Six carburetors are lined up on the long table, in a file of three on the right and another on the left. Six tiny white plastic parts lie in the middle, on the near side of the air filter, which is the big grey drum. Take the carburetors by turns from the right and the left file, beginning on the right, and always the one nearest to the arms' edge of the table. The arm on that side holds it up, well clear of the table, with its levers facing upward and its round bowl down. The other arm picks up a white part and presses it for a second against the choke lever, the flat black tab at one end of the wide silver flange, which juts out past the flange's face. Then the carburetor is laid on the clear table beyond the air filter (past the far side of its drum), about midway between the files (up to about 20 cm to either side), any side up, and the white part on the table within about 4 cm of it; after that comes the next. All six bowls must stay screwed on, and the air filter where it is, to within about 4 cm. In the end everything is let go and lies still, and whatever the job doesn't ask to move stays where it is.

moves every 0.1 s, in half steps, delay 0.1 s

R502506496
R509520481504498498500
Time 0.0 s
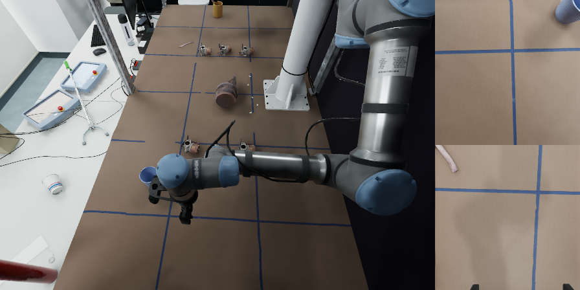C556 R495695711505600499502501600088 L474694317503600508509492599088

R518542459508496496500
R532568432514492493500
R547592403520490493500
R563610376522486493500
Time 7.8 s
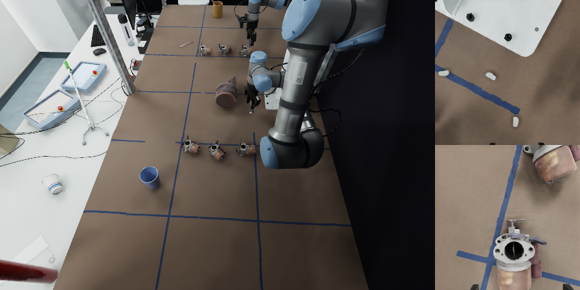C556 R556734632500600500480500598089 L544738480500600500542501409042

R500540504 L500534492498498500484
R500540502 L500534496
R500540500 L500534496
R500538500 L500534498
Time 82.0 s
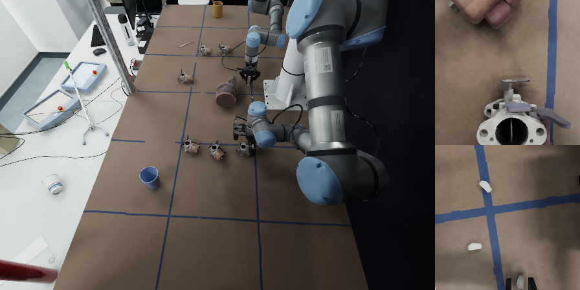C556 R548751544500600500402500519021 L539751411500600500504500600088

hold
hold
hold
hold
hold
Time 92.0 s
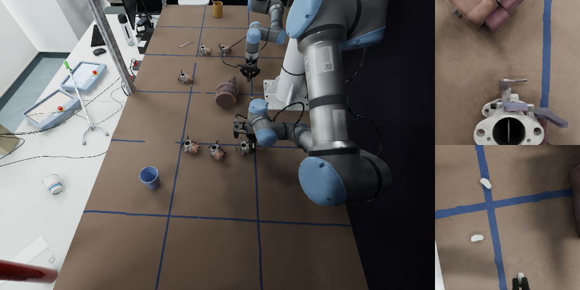C556 R548744546500600501403500522007 L539746411500600501505499600066

R498352498500556500493 L480416529528528527490
R496356496500562500493 L472418544532532530490
R487360489500566500493 L456414569534534534490
R477362479500566500493 L445412587536536538490
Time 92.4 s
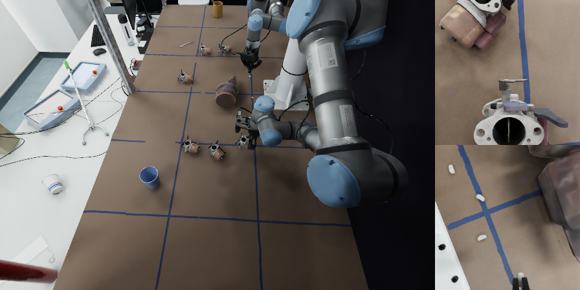C556 R548727545501600501410500543007 L537737414491599511515490598066

R462368466500566498493 L434408604536536540490
R449372453500564498493 L428406614536536542490
R437378443502560496493 L423404621537536546490
R428384434502558494493 L419400625537534548490
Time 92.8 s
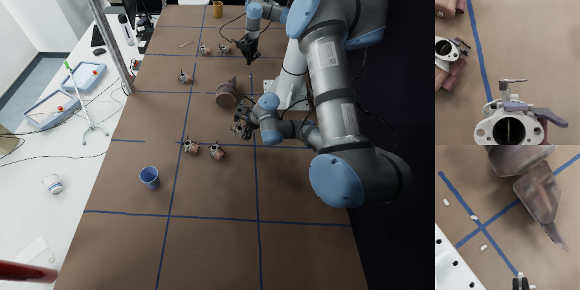C556 R544711542501600501425500566007 L530726425478594528532480592066

R422388430502556492493 L417400627537532550490
R420392426503554490493 L417398627535530550490
R418392424503554488493 L415400627535528552490
R416392423503554486493 L415398629533526554490
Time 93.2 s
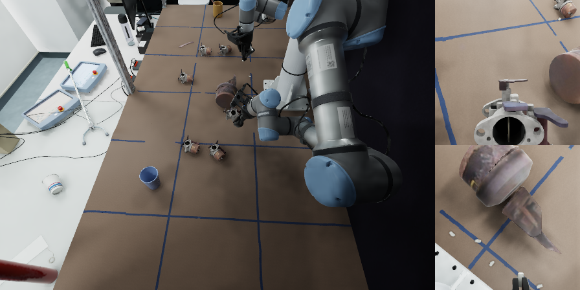C556 R535697533505600501442502582007 L520715440466582545549475583066

R416392423503556484493 L413396631533522556490
R435416440501542488493 L433420600524516543490
R435416440503542488493 L433418600526514543490
R432412438503544486493 L432416602527512545490
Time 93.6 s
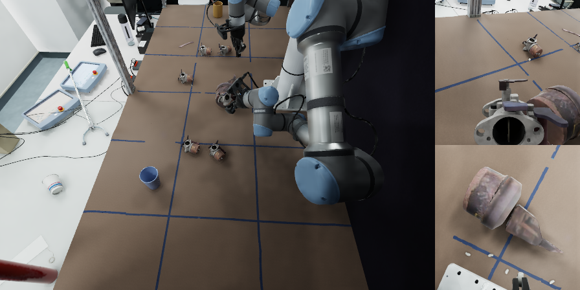C556 R525686525511599501461503592007 L510704455455567559562477574066

R424404430503550482493 L424408612529512550490
R418394422503554480493 L417398623531512554490
R413388419503558478493 L413394631531510556490
R432412438503544482493 L431416600525506545490
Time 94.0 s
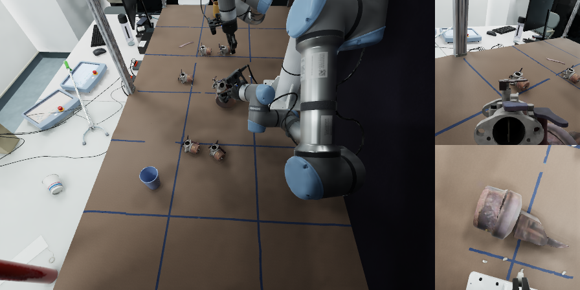C556 R517675517518598499480504598007 L501693468446549568571482568066

R430410436503546482493 L430414602525504545490
R428408434503546482493 L428410606525500547490
R420398426503552480493 L421402619527498551490
R413390419503556480493 L415394627529496554490
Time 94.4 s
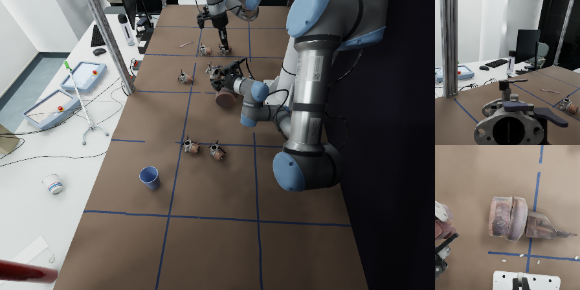C556 R508664508525597496501504600007 L493683481440531574575489565066

R432412436501544484493 L433416600524496543490
R437418441501540486493 L437422592522496539490
R441422445501538488493 L443426585520494535490
R456442458502528492493 L456444565515496525490
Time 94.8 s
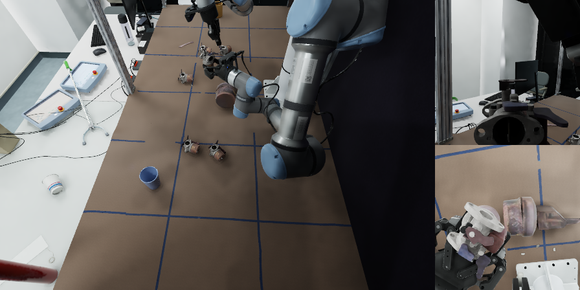C556 R499653500531595492521502598007 L484672495435510575575497566066

R468458472502520494493 L468460544511496517490
R483474483502512498493 L481476525507498510490
R491486490500506498493 L491486513504498506490
R496490494 L494492506
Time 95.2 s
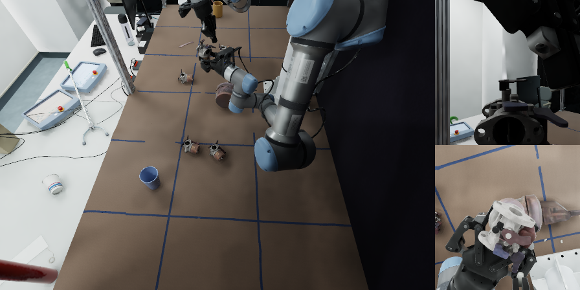C556 R495648496533594489530500595007 L480667501433501575575500567066

R498494498 L498494502
R498496498 L498496500
hold
hold
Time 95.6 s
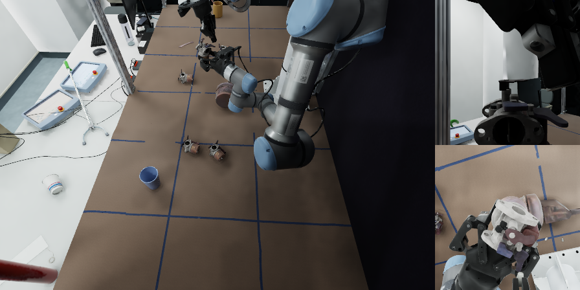C556 R494647496533594489531500595007 L479666502433500574574500567066

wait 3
R502506500
R504510500
R506514500
R508518500
R508520500
R508516500
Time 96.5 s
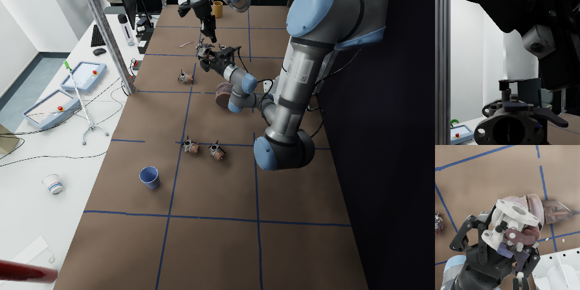C556 R494648495533594488531501595007 L479666501433500574574500567066

R506516500
R506516500
R506516500
R506516500
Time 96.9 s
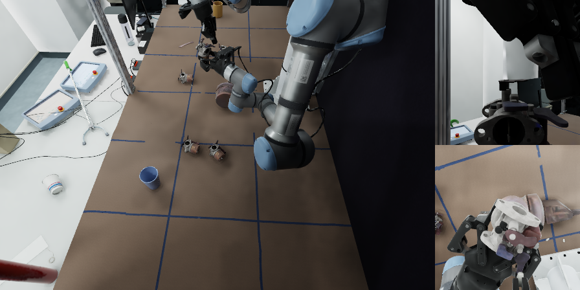C556 R495649495533594488531501595007 L479666501433500574574500567066

R506514500
R506514502
R506512502
R506512502
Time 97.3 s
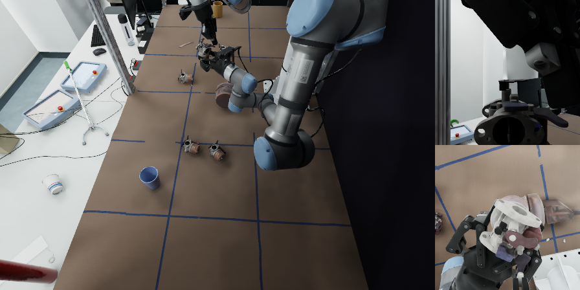C556 R495650495533594489531501595007 L479666501433500574574500567066

R506512500
R504512500
R504512500
R504514500
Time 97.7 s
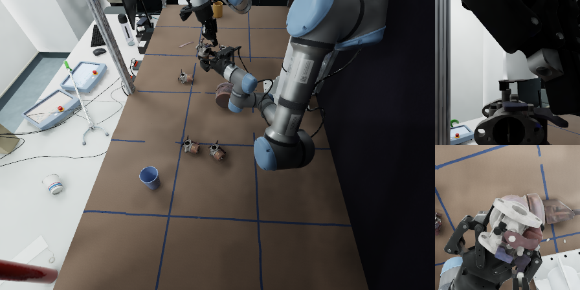C556 R496651495533594488531501595007 L479666501433500574574500567066

R504514500
R506514500
R504514502
R504512502
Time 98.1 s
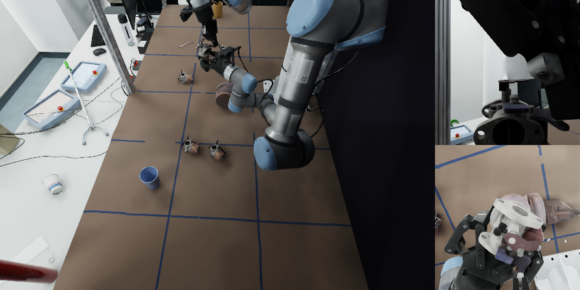C556 R496652495533594488531501595007 L479666501433500574574500567066

R502510504
R502510504
R502510504
R502508504
R502508504
R502508504
R502508504
R502508504
R502508504
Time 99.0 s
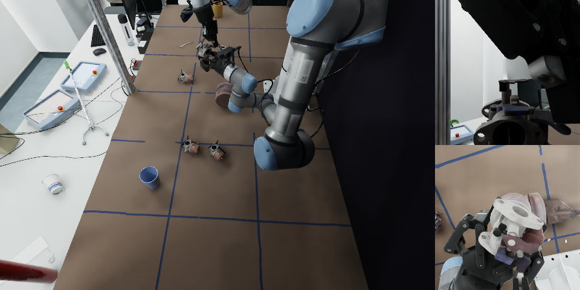C556 R496652495533594488531501595007 L479666501433500574574500567066

R502508504
R500508504
R500508504
R500508504
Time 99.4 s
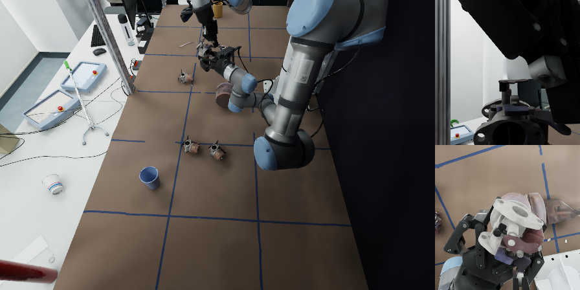C556 R496652494533594488531501595007 L479666501433500574574500567066

R500508504
R500508504
R500508504
R500508504
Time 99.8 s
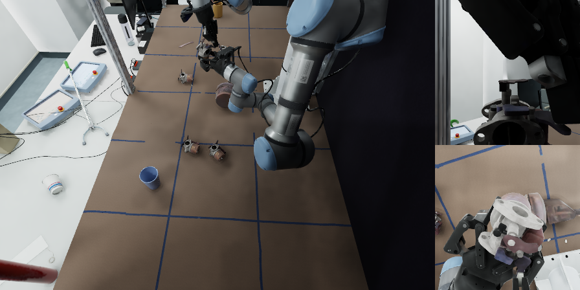C556 R496652494533594488531501595007 L479666501433500574574500567066

R500508504
R500508504
R501488510
R499470516
R494438542500490508493
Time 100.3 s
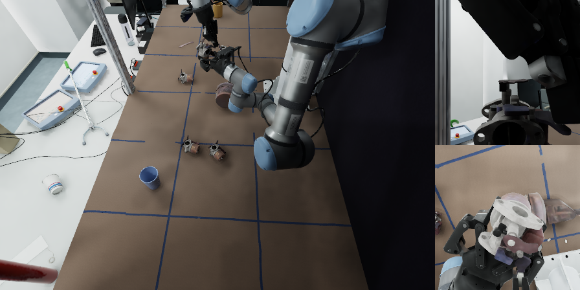C556 R496652495533594488531501595007 L479666501433500574574500567066

R490410565499480516493
R487394587499470524493
R482390607500462530493
R481392621500458532493
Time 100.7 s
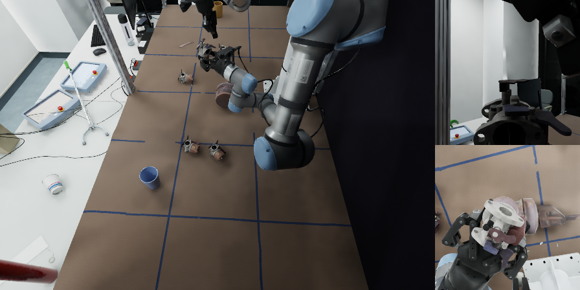C556 R495643502529595490524502597007 L479666501433499574574500567066

R479396629502454534493
R481406625504456530493
R481418619506460528493
R487442589505470520493
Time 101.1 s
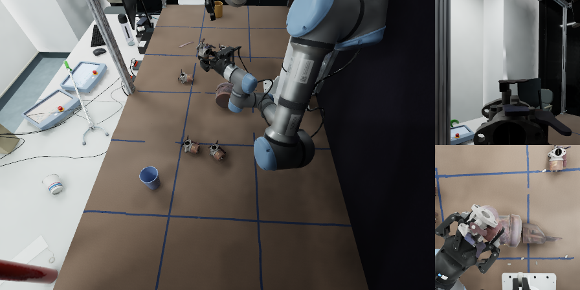C556 R493630516517598495506504600007 L479666501433500574574500567066

R491464561503480512493
R496482534502490508493
R497492520502496504493
R499498510
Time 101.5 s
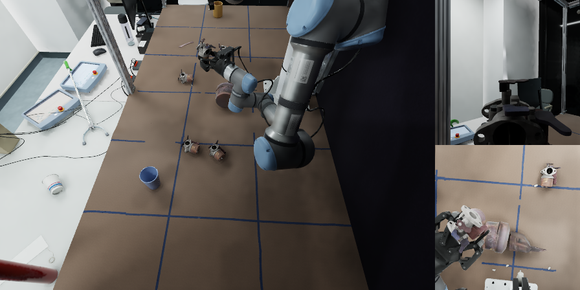C556 R491624524511599497496503600007 L479666501433500574574500567066

R498502506
R498502504
hold
hold
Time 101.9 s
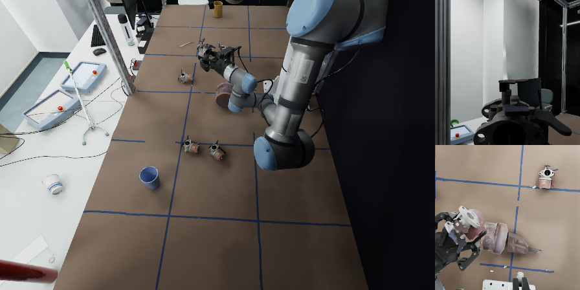C556 R491624525510600498495502600007 L479666501433500574574500567066

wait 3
L498506506498500498490
L491524517492502494490
L480554535485504489490
L465590554475506481490
L448630571464506474490
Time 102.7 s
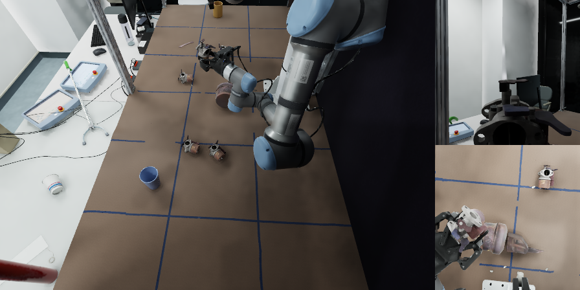C556 R491624525510599498495502600007 L478669503434503575575500566066

L432666580456506464490
L416700579449504453490
L404724569443500443490
L395742552438492431490
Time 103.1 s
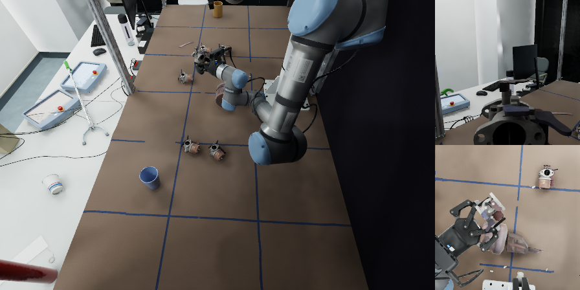C556 R491624525510599498496502600007 L471687513438525574577501564066

L418688531453492445490
L416690511450484439490
L417688489450476431490
L414694467445466419490
